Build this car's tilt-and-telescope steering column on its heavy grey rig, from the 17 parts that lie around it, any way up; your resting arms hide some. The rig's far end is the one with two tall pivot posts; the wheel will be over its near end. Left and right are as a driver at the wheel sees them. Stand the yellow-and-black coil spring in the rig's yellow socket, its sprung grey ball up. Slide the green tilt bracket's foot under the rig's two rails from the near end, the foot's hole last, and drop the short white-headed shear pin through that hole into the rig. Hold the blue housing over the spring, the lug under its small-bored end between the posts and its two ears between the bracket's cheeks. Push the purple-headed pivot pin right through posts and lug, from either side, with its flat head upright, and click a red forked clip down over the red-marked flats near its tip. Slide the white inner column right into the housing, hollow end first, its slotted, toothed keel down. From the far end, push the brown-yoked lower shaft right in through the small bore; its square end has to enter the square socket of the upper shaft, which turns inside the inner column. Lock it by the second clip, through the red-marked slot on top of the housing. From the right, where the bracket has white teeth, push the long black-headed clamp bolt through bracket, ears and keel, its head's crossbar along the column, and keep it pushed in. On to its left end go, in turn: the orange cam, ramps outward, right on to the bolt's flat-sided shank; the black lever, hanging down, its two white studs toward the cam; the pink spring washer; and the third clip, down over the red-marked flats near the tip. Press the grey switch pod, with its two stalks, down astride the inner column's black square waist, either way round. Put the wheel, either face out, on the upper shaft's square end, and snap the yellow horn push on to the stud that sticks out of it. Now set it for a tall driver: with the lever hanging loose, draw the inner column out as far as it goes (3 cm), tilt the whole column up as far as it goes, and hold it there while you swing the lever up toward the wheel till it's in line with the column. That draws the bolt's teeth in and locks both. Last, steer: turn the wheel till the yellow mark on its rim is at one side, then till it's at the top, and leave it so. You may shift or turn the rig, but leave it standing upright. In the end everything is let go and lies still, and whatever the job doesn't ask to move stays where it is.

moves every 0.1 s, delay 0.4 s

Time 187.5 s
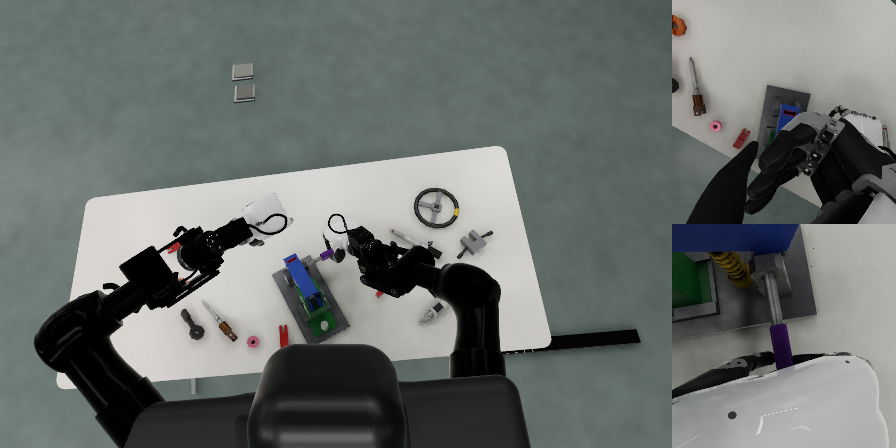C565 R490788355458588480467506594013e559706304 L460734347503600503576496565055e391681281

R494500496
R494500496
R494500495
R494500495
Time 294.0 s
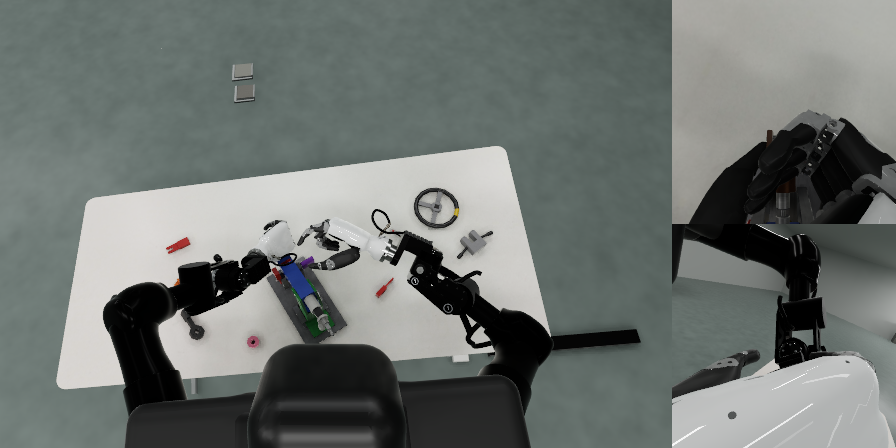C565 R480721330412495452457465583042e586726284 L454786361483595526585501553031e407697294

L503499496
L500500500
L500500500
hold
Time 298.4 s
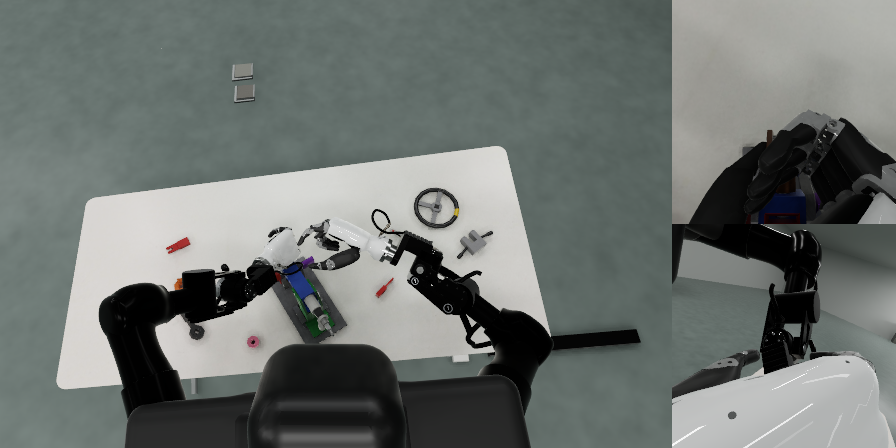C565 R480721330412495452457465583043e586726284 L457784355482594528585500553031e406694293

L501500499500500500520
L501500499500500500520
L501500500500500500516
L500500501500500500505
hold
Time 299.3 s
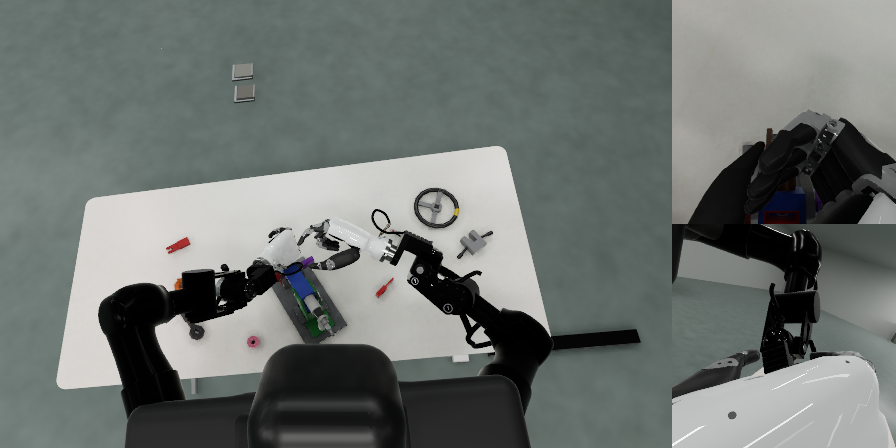C565 R480721330412495452457465583043e586726284 L457784355483595527585500553041e406693293

L493463507
L486459512
L477458519
L473460523
L471462526
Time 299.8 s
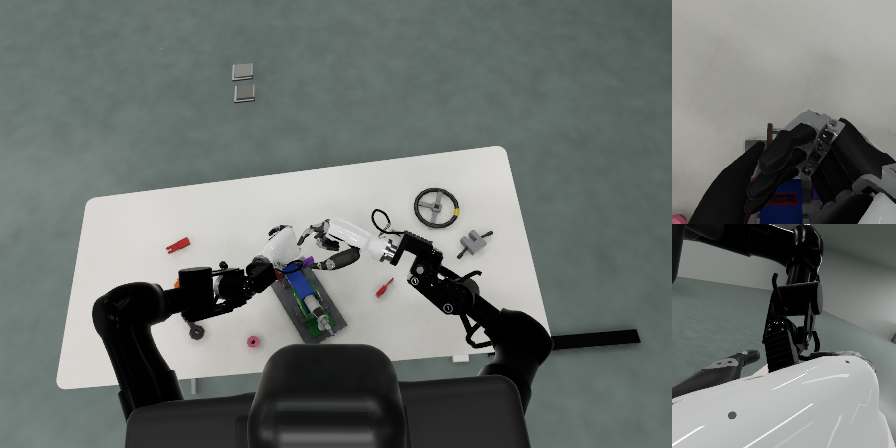C565 R480721330412495452457465583043e586726284 L458776354483595526585501552041e404689292

L471463525
L482477515
L493491506
hold
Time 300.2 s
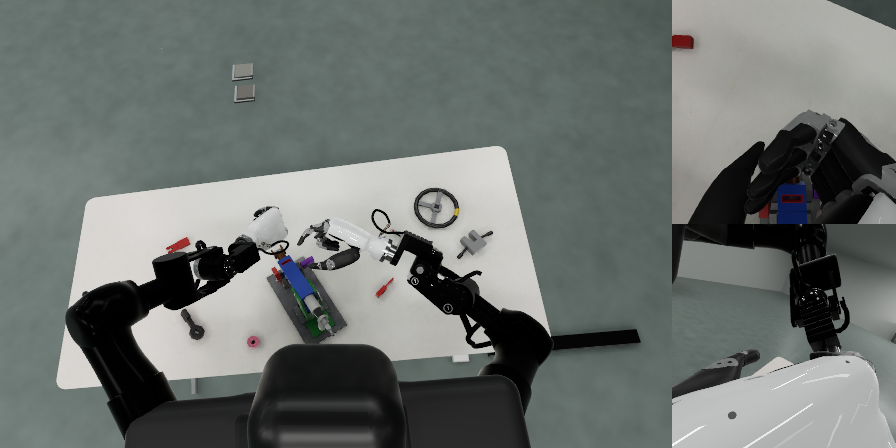C565 R480721330412495452457465583043e586726284 L449761362483595526585501552041e400680288

hold
R499506499500500498500e501499500
R497524498502501490500e502497501
R497548498505502481500e504494502
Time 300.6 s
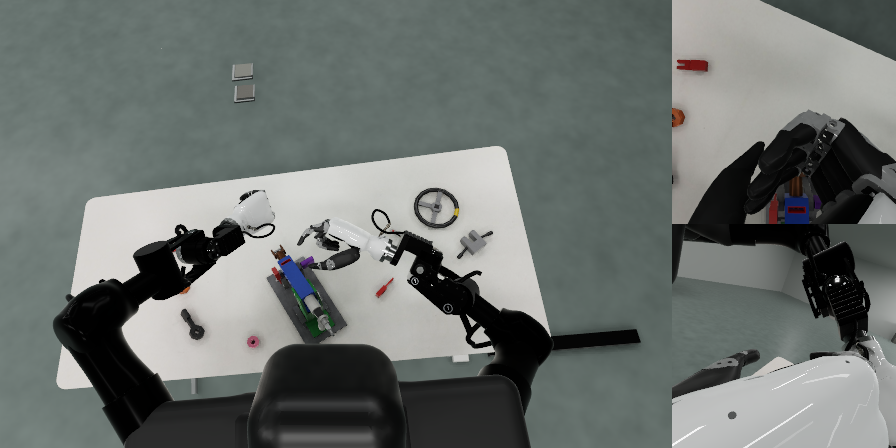C565 R480721330412495452457465583043e586726284 L444755366483595527585500553041e399677286

R502566497508503474500e505491503
R512579499511504468500e507488503
R524584501514504465500e508487503
R537582506518504463500e508485503
R548573509521504464500e508484503
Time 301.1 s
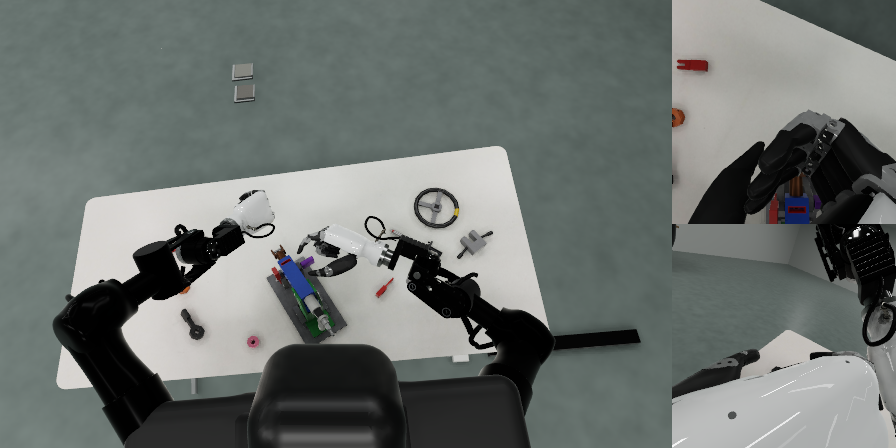C565 R479740329413521456451471583043e587723285 L444755366483595527585500553041e399677286

R555559512522503467500e509484502
R556545513523501471500e508484501
R553530514523500476500e508484501
R547518511521499480500e507485500
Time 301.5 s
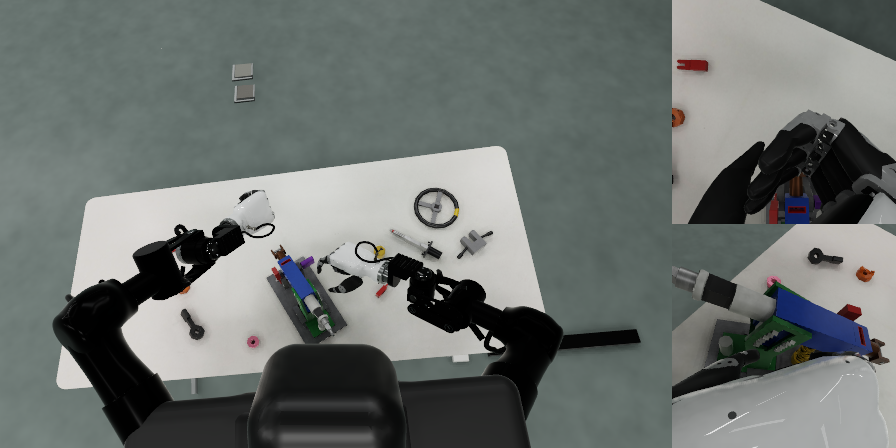C565 R494775331436572474444479580043e590718286 L444755366483595527585500553041e399677286

R539508508519498484500e506487500
R529502505516497489500e505489499
R520500502511497493500e504492499
R512499501506499496500e502495500
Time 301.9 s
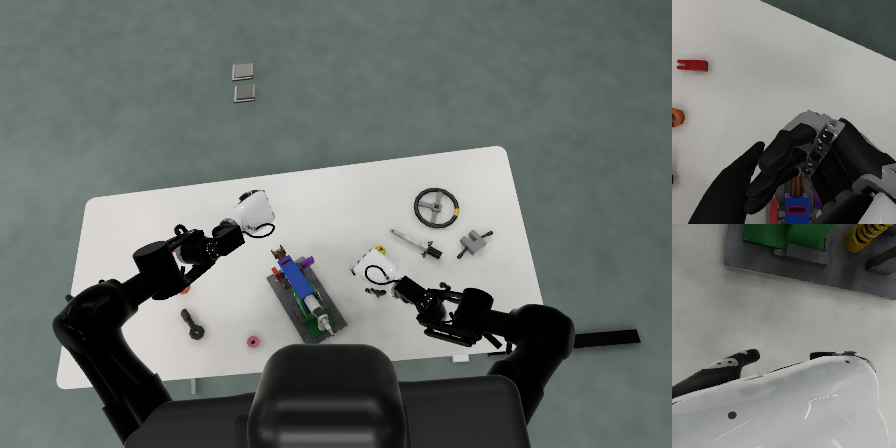C565 R516789336469595503436477573043e593712286 L444755366483595527585500553042e399677286

R505499501e501498500
hold
hold
hold
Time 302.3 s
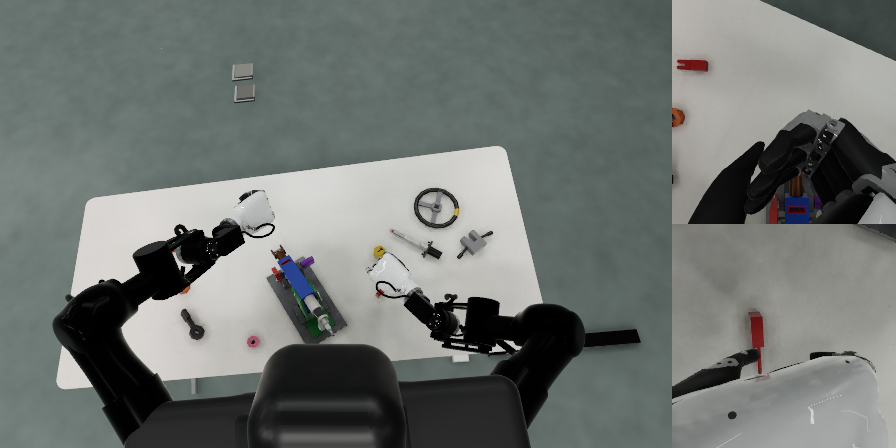C565 R525790337480596518430473566043e595709286 L444755366483595527585500553042e399677286

hold
R499510489500500500495
R498519478500500500495
R495525478
R494524487
R495520495
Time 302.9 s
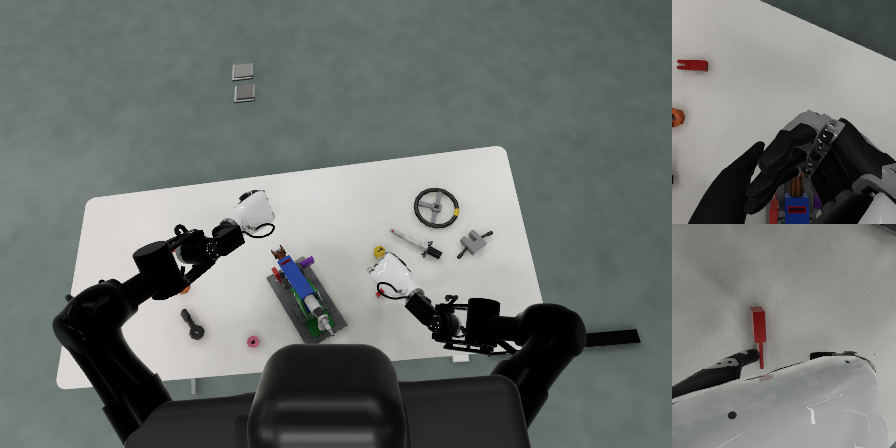C565 R525790337480596520431472566043e595710286 L444755366483595527585500553042e399677286

R496516499e496515495
R497510500500500500478e499512494
R499508499499500500478
R499504499499500500478
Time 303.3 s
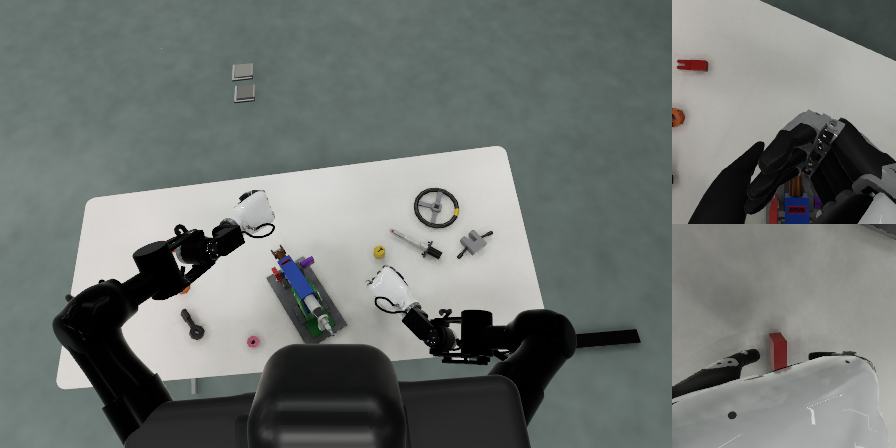C565 R524799331480596519430472566041e593716285 L444755366483595527585500553042e399677286

R499501499500500500485
R499501499500500500494
R499501499500500500494
R499501499500500500494
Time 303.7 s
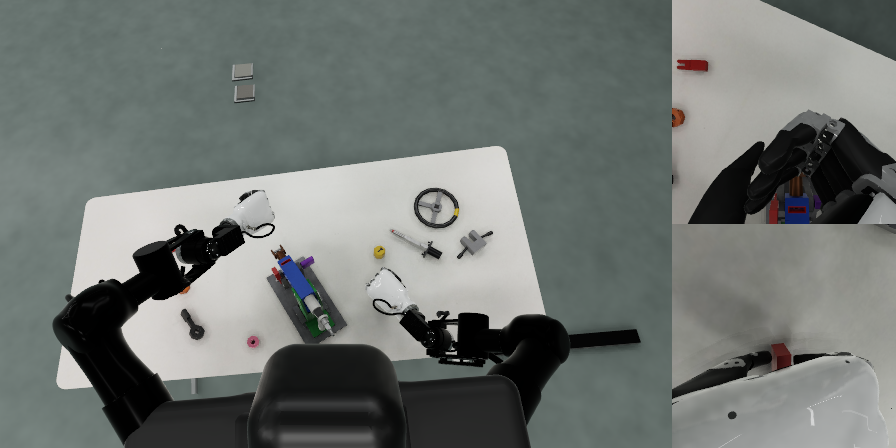C565 R523802332480596519430473566011e592719284 L444755366483595527585500553042e399677286

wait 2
R500489499
R500478500
R501465503
R501460503
R501457503
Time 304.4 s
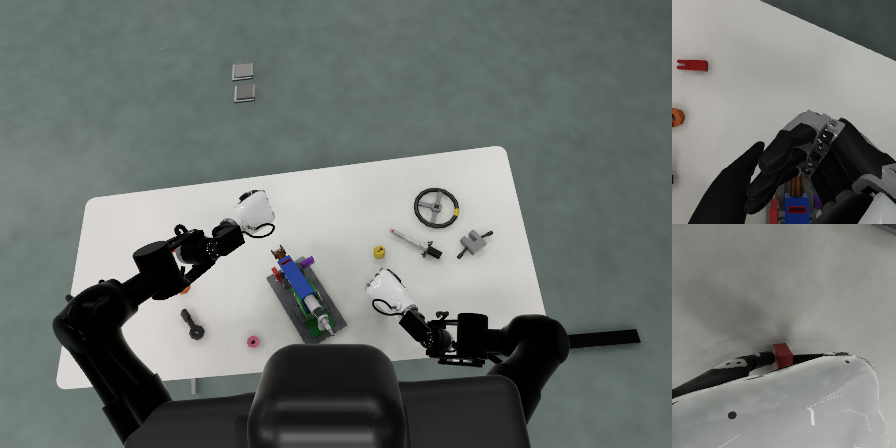C565 R523801331481596518430473566011e593717284 L444755366483595527585500553042e399677286

R501456503
R501473503e510488493
R501491503e505499494
hold
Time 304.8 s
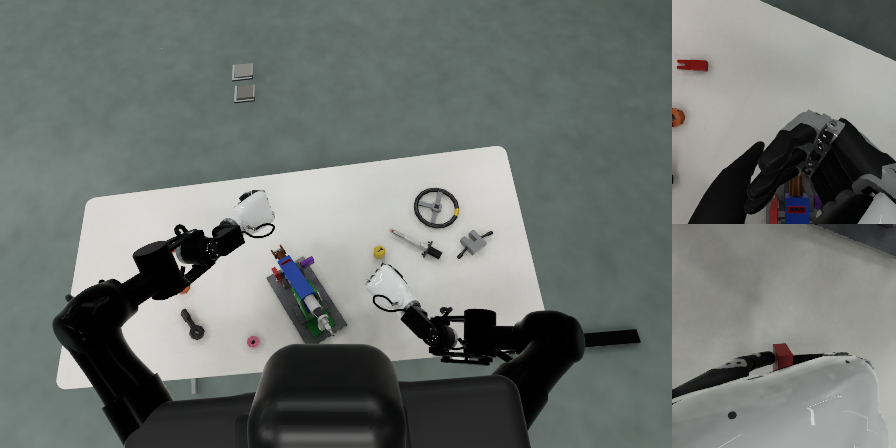C565 R523787331480596518430473566011e597711283 L444755366483595527585500553042e399677286

hold
hold
hold
L500485500501497496500
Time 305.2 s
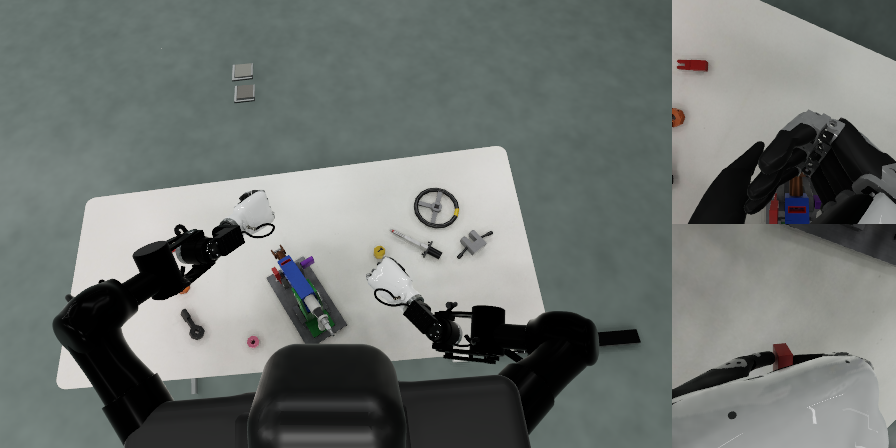C565 R523780331480596519430473566011e599706282 L444755366483595527585500553042e398677285

L500470500501494493500
L498477502501496495500
L498492501
hold
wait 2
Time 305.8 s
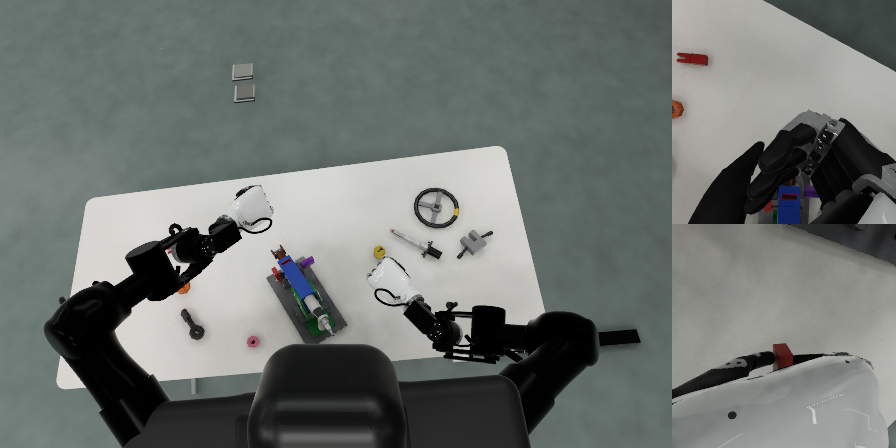C565 R523780331480596519430472566011e599706282 L444747366488595527582494557042e397675284

hold
R500500503e499499501
R500501511498502500494e496500505
R499501521496505499494e491500510
R495498531496507500494e486501515
R490494537495508501494e482500518
